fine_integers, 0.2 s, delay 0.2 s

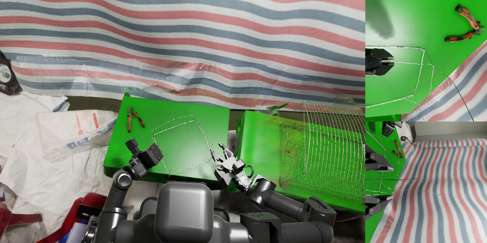R 400 -160 228, 83 55 -5, 55 -83 1, 44. L 438 151 82, 68 -29 -68, 25 -77 58, 4. Camera 15 4 1340, 43 0 -90, 2 -100 1
39986,-15953,22820,-19420,-5960,-18547,4398,43845,15146,8152,24196,6308,8722,367

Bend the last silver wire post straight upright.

37752,-17221,22675,-19485,-6006,-18440,4470,43845,15145,8152,24195,6318,8726,0
